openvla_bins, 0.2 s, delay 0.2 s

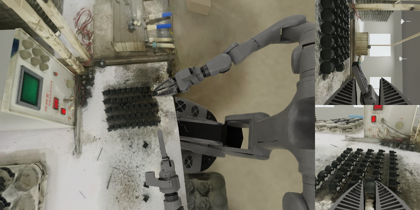R -1 -62 862, -88 37 31, -31 -92 23, 18. L 11 131 764, -17 -95 24, 0 -25 -97, 43. Camera 885, 0 -24 -97

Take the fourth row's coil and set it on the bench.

129 132 126 127 125 125 8 128 128 128 128 128 128 92
